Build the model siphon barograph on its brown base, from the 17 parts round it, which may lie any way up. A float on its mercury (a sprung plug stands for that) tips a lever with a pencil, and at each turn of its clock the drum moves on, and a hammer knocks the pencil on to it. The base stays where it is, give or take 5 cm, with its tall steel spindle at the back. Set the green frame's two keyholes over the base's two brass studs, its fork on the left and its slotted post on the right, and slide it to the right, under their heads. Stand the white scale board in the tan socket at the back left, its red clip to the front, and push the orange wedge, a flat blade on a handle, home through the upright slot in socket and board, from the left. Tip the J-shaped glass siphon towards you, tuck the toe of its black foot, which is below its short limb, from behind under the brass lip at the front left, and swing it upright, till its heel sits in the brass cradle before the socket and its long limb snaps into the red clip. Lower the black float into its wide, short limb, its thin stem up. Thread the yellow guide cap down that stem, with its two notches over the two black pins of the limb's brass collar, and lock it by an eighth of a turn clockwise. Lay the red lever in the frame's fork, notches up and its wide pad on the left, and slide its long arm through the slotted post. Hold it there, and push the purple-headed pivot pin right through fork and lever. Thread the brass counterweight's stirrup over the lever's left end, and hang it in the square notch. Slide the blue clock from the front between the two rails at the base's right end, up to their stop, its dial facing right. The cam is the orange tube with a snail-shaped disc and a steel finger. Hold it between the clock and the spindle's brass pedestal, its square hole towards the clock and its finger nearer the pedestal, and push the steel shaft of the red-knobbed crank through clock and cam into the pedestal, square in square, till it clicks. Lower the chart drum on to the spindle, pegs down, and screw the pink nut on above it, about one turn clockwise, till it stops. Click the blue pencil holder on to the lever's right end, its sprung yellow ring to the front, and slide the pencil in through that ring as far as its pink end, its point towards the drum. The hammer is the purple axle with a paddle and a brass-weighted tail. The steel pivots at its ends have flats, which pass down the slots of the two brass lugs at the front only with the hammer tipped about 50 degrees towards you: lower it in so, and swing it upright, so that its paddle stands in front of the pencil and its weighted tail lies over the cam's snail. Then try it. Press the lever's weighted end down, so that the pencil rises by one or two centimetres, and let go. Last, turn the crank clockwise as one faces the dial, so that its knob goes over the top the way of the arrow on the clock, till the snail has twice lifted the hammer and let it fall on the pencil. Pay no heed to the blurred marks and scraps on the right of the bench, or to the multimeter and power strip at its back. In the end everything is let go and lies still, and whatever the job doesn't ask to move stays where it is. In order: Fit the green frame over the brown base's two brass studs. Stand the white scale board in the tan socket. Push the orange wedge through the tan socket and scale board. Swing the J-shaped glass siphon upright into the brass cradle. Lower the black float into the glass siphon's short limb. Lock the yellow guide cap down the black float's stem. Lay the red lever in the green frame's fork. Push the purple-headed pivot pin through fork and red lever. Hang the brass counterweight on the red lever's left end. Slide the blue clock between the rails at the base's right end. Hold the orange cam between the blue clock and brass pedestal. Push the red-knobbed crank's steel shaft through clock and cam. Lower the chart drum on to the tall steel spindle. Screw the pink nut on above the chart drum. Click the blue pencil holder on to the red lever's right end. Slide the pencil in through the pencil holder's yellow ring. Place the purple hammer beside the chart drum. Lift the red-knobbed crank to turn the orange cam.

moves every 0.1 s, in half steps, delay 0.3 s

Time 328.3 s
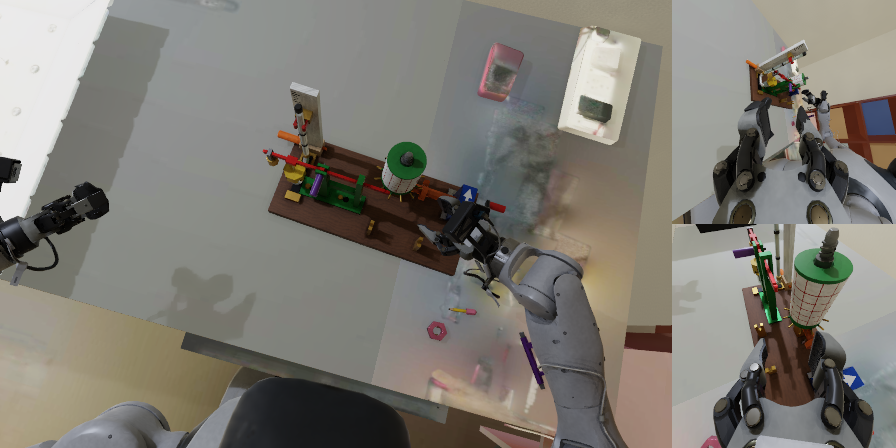C578 R545715300428538558561495579058e606701186 L404681299580524555544414474032e358663186

R513514456490492482500
R514522442486488474500
R512512461492492483500
R512512461492492483500
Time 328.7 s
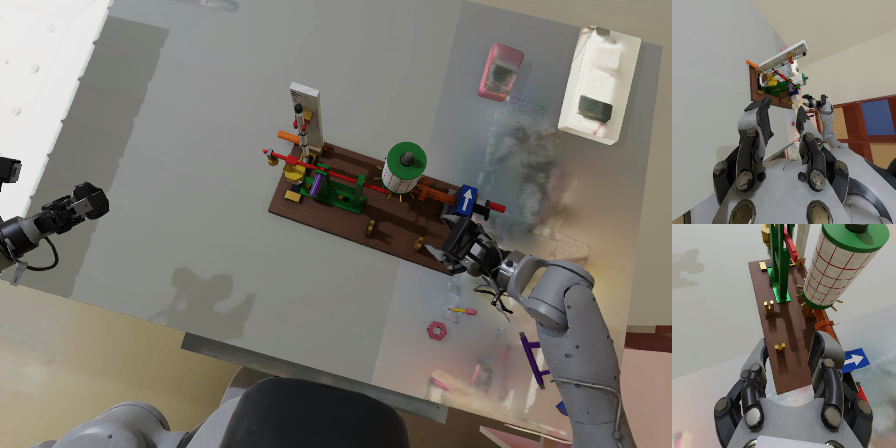C578 R548719290431552550556494583057e609695182 L404681299580524555544414474032e358663186

R514522442486488474500
R516522433485486470500
R516520433486486472500
R518522433484486473500
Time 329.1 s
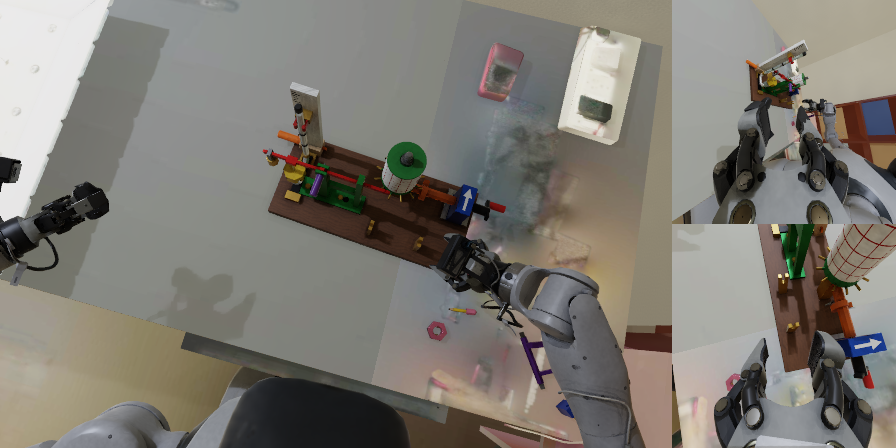C578 R551723280437566541549492587057e612691179 L404681299580524555544414474032e358663186

R518524433484486473500
R510512459492492483500
R507514458492492483500
R514522442487490478500
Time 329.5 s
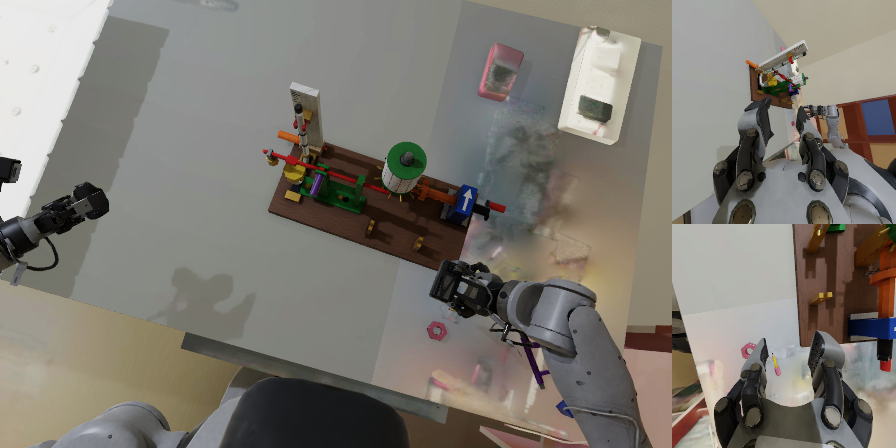C578 R555728266449582526538494592057e613686176 L404681299580524555544414474032e358663186

R509516455490492484500
R510516459493492485500
R510518453490492484500
R508518453491492486500
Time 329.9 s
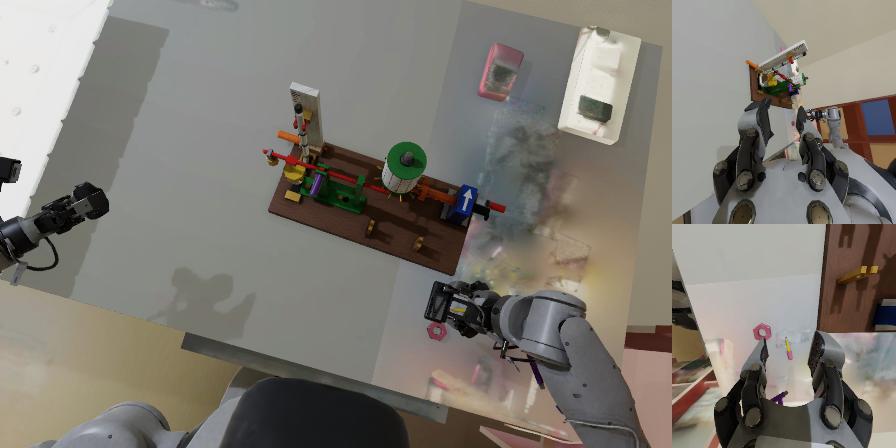C578 R557732256460590517531496595057e614683173 L404681299580524555544414474032e358663186

R505514466494494491500
R503516477496496493500
R500520482497498495500
R499520484495498497500e502488498
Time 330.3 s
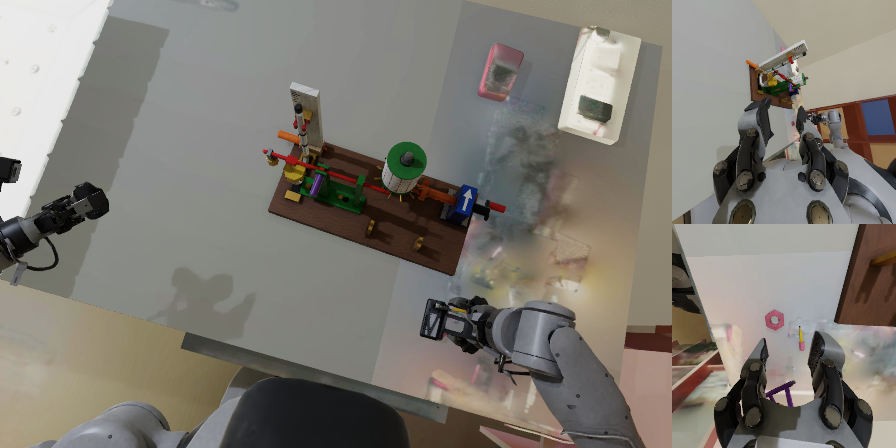C578 R559735248469595510526498596057e615681171 L404681299580524555544414474032e358663186

R499518486e502486500
R500510492499498496500
R499508494
R499510494
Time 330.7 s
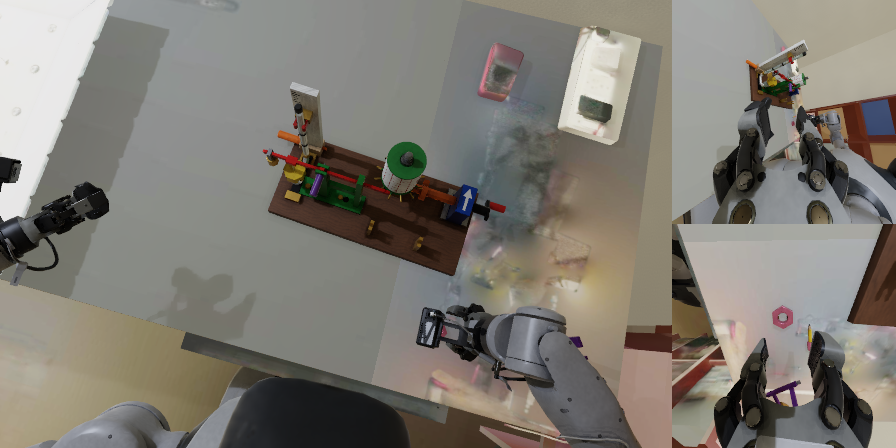C578 R559739244472596507524500597057e615680170 L404681299580524555544414474032e358663186

R496510493498500498500
R498510490
R497508495
R497504497
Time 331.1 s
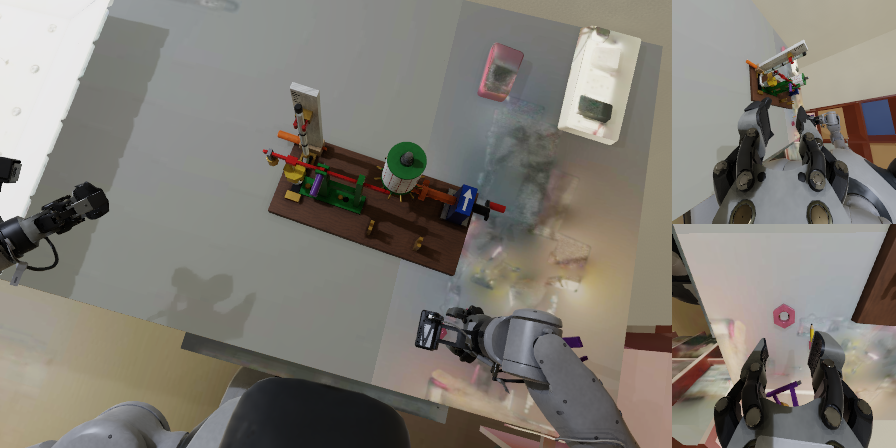C578 R560741243475596507524499597057e615679170 L404681299580524555544414474032e358663186

R497502497
hold
hold
hold
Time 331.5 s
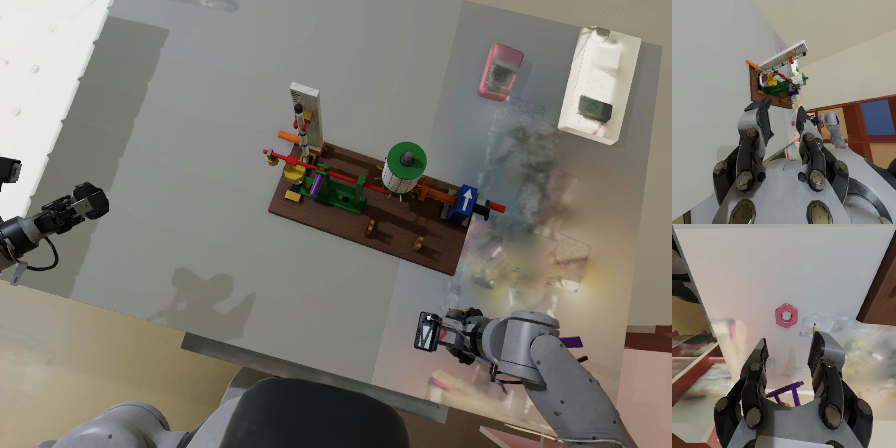C578 R560742242475597506524500597057e615680171 L404681299580524555544414474032e358663186

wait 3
R492516502497498486500
R484530503494498473500
R466532505492496471500
R464528506492494473500
R481514508498494480500
R496512509502496491500
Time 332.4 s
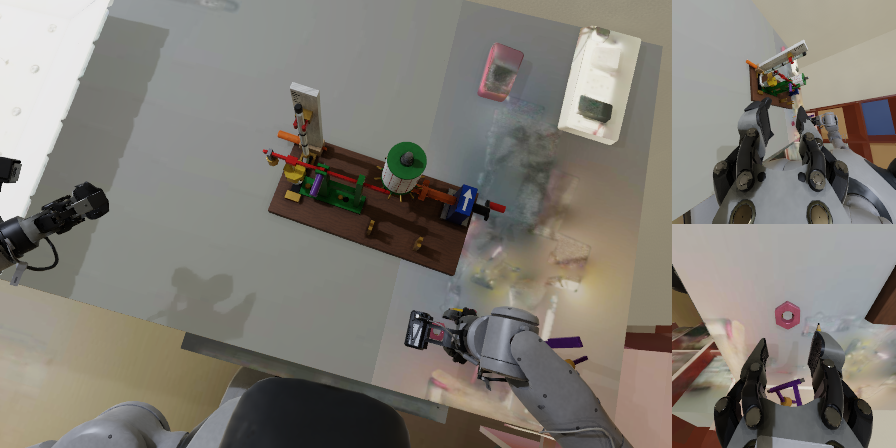C578 R559746242488599503525500597057e614683177 L404681299580524555544414474032e358663186

R501518506
R500522500e500484510
R498518500e501478512
R505510503
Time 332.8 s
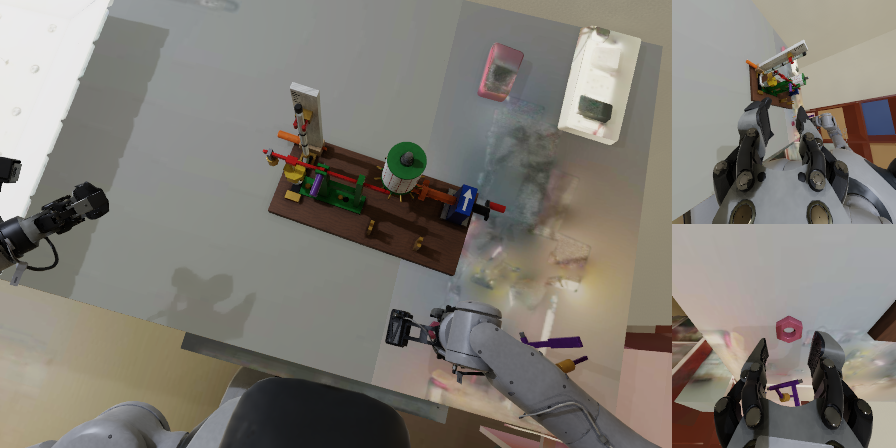C578 R555750243499600501522499597057e613681188 L404681299580524555544414474032e358663186

R503508505
R501510504
R498512502e501486512
R498512500e501482512
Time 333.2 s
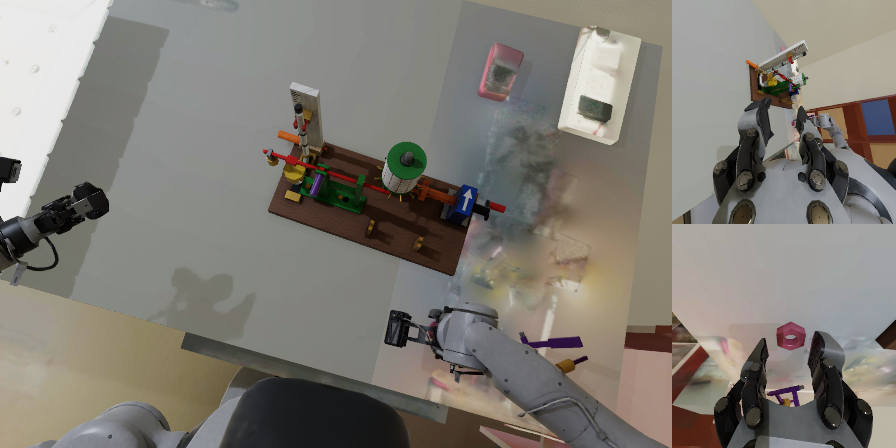C578 R555754242499600501522500597057e613679189 L404681299580524555544414474032e358663186

R503504503
R503500505500500498460
R501500504500500500460
R500500502500500500460
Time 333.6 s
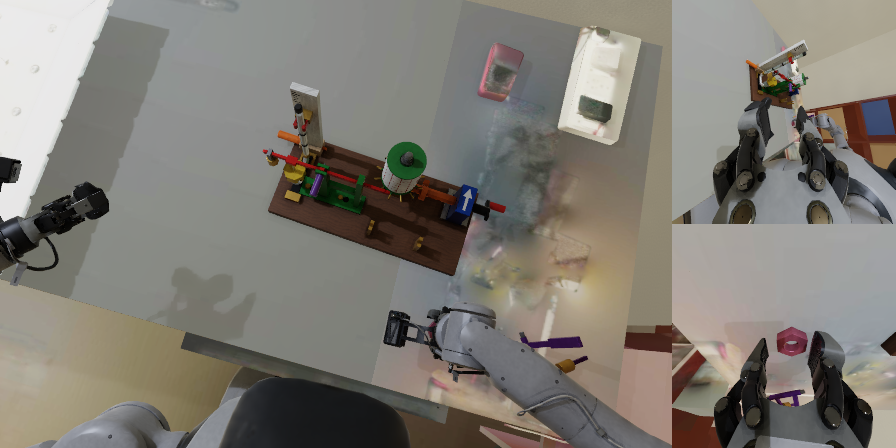C578 R555756242498600500522500597057e613677190 L404681299580524555544414474032e358663186

R500500502500500500462
R500500502500500500462
R500500502500500500462
hold
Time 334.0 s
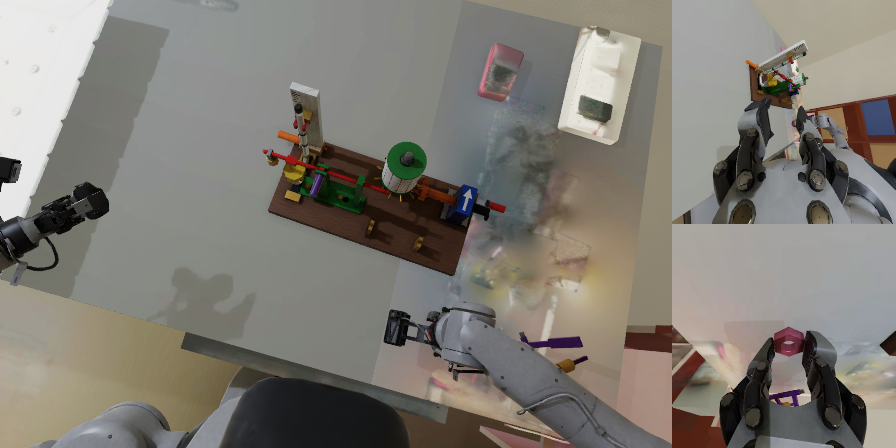C578 R555756243499600500522500597039e613677190 L404681299580524555544414474032e358663186

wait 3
R500474500
R500450500
R486448528502504500490
R470460550502506500490
R471474543502504500490e484470557
R467486544502504500490e479468562
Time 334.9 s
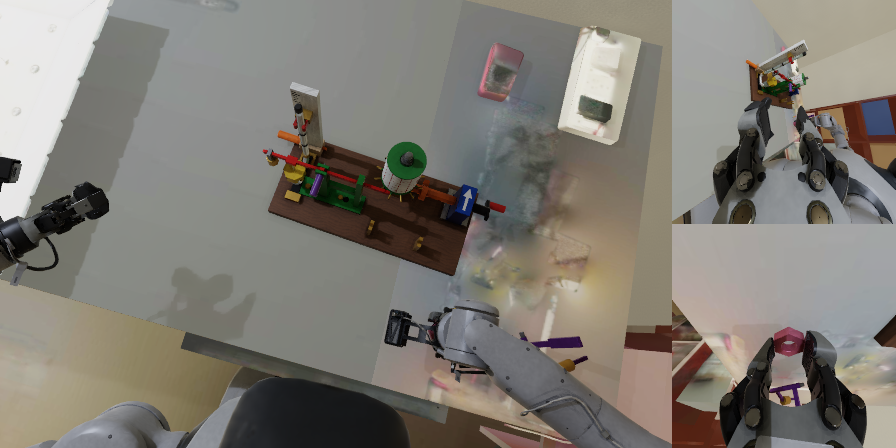C578 R555751243498600499523501597039e613675192 L404681299580524555544414474032e358663186

R465492555502506498490
R457494556500506498490
R460500550498506500490
R465502545500504500490e467474554
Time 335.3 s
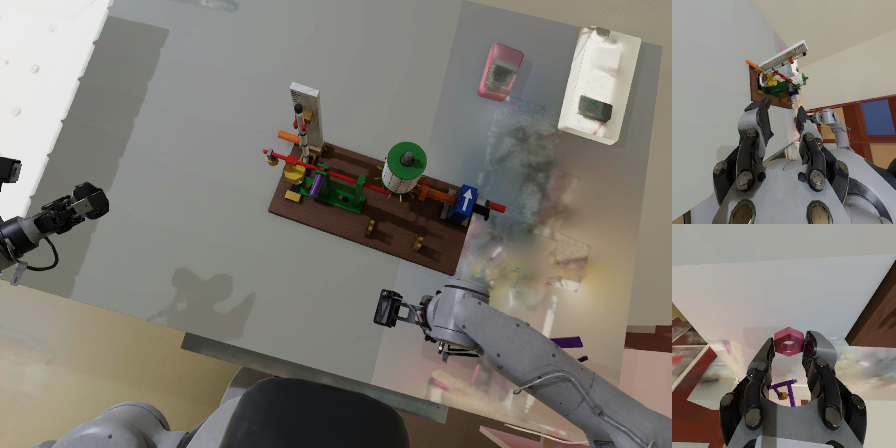C578 R549747252499600500528501596039e609671202 L404681299580524555544414474032e358663186

R471504535500504500490e471466545
R482500531
R486500521
R490508510500502500490
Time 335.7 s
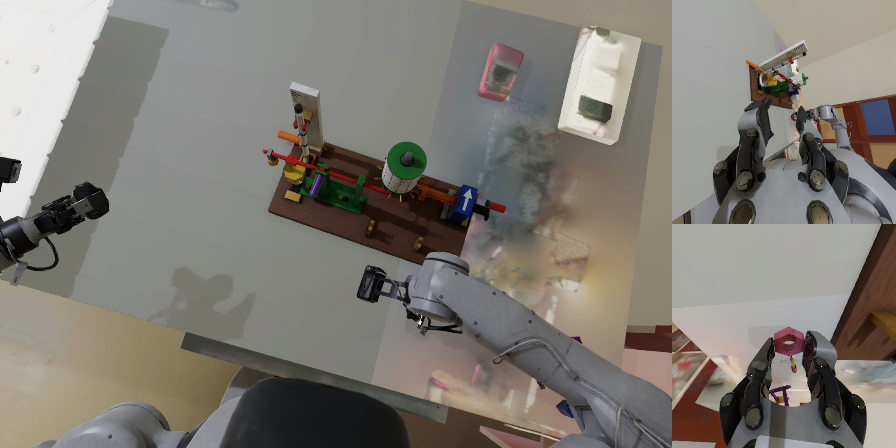C578 R541747261498600499533502595039e603669214 L404681299580524555544414474032e358663186

R493514504e488474513
R496516501e488468513
R503510505
R499508504
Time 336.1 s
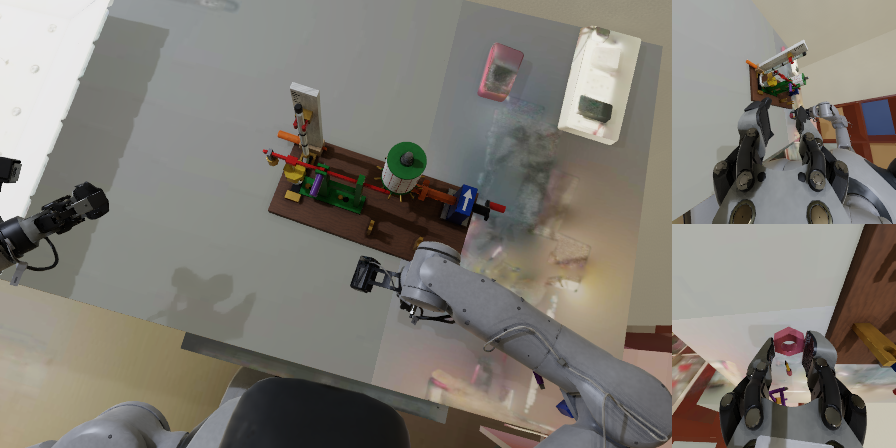C578 R538748265498600499534502594039e600667218 L404681299580524555544414474032e358663186

R497510503
R496512501e492486508
R498512500e490482508
R500504502
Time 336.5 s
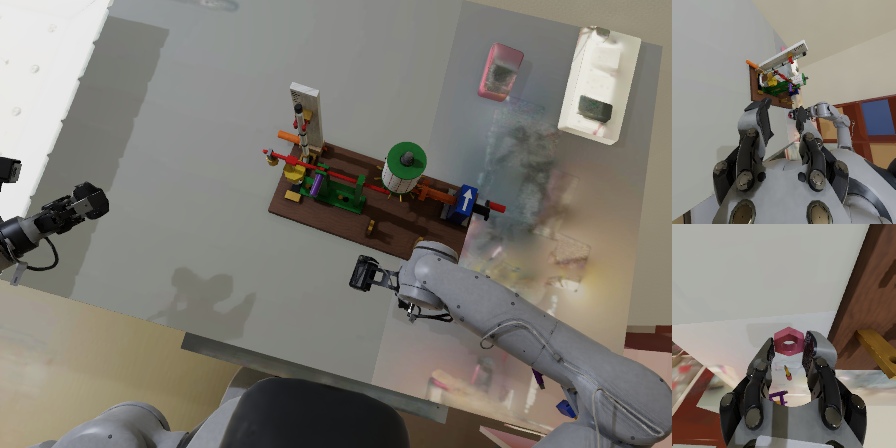C578 R538750266499600499534501594039e598663220 L404681299580524555544414474032e358663186

hold
hold
hold
hold
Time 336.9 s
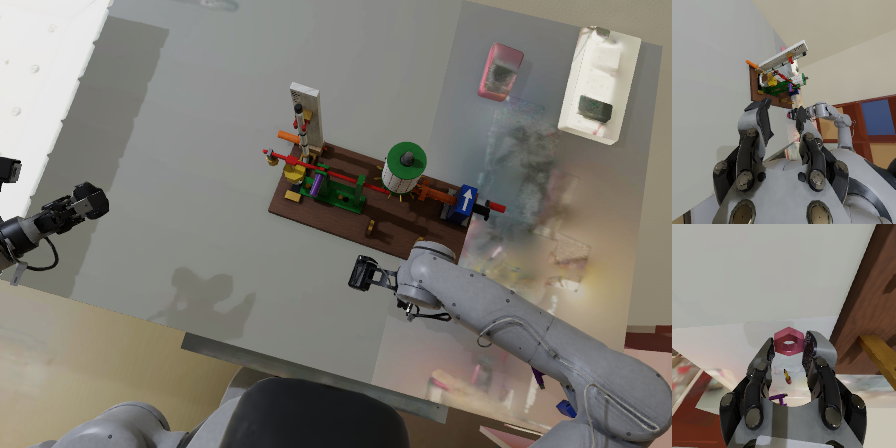C578 R538752266499600499534501594039e597661221 L404681299580524555544414474032e358663186

R500506500
R500510500
R502512500502502500490
R500512498
R499512496
R502512498e497494503
